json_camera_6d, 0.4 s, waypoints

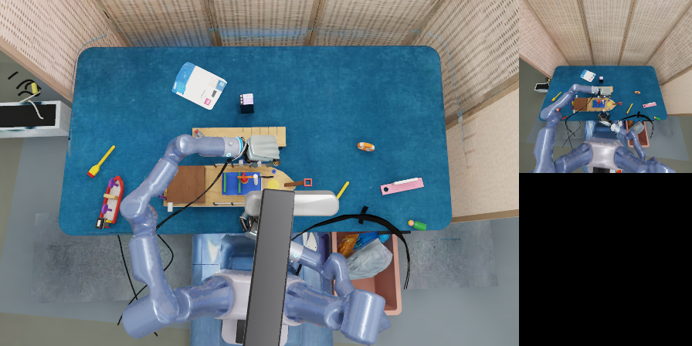R -6 133 1343, -3 -77 64, -100 2 -3, 45, tips -35 77 133, -33 143 133, -28 83 92, -42 84 79, -72 98 93. L 7 -26 1284, -6 57 82, 99 -9 14, 28, tips 17 82 123, 14 132 126, 15 85 84, 29 85 71, 58 99 87. Camera 1422, 0 -17 -99
{"right": {"position": [-0.006, 0.133, 1.343], "rotation": [-0.004, 0.638, 0.770, -0.999, 0.024, -0.025], "gripper": 0.045, "thumb": [-0.035, 0.077, 0.133], "index": [-0.033, 0.143, 0.133], "middle": [-0.028, 0.083, 0.092], "ring": [-0.042, 0.084, 0.079], "little": [-0.072, 0.098, 0.093]}, "left": {"position": [0.007, -0.026, 1.284], "rotation": [-0.153, -0.817, 0.557, 0.986, -0.092, 0.136], "gripper": 0.028, "thumb": [0.017, 0.082, 0.123], "index": [0.014, 0.132, 0.126], "middle": [0.015, 0.085, 0.084], "ring": [0.029, 0.085, 0.071], "little": [0.058, 0.099, 0.087]}}

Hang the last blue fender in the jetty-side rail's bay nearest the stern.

{"right": {"position": [-0.007, 0.133, 1.347], "rotation": [-0.003, 0.645, 0.764, -0.999, 0.023, -0.024], "gripper": 0.044, "thumb": [-0.035, 0.078, 0.133], "index": [-0.033, 0.143, 0.133], "middle": [-0.028, 0.083, 0.092], "ring": [-0.042, 0.084, 0.079], "little": [-0.072, 0.097, 0.093]}, "left": {"position": [0.007, -0.026, 1.284], "rotation": [-0.153, -0.817, 0.557, 0.986, -0.092, 0.137], "gripper": 0.032, "thumb": [0.016, 0.082, 0.123], "index": [0.014, 0.132, 0.126], "middle": [0.015, 0.085, 0.084], "ring": [0.029, 0.085, 0.071], "little": [0.058, 0.099, 0.087]}}
